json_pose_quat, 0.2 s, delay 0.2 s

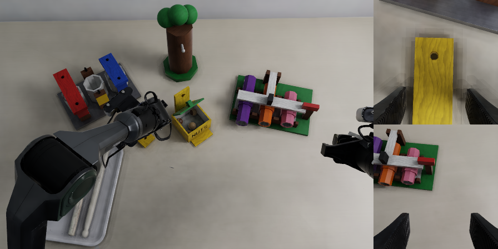R 248 -331 220, 63 -6 -78, -11 -99 -2, 58. L 370 135 19, 28 29 -92, 72 -69 0, 58. Camera -2 1 856, 41 0 -91, 0 -100 0
{"right": {"position": [0.248, -0.331, 0.220], "rotation": [0.010, 0.941, -0.055, 0.335], "gripper": 0.058}, "left": {"position": [0.370, 0.135, 0.019], "rotation": [0.081, -0.900, -0.384, -0.189], "gripper": 0.058}}

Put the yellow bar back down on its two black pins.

{"right": {"position": [0.248, -0.332, 0.220], "rotation": [0.011, 0.941, -0.055, 0.334]}, "left": {"position": [0.370, 0.138, 0.016], "rotation": [0.081, -0.899, -0.387, -0.190]}}
